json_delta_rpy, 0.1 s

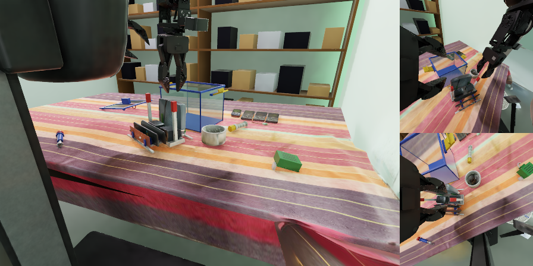R 265 -119 198, 6 9 -99, -86 51 0, 35. L 370 47 315, 20 -71 -68, -47 54 -70, 64. Camera -361 -415 321, 88 28 -38, 31 -95 0

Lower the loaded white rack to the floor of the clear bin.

{"right": {"grip": 0.39}, "left": {"position": {"x": 6.2, "y": 0.7, "z": -10.6}, "rotation": {"roll": 2.0, "pitch": 2.7, "yaw": 1.5}}}
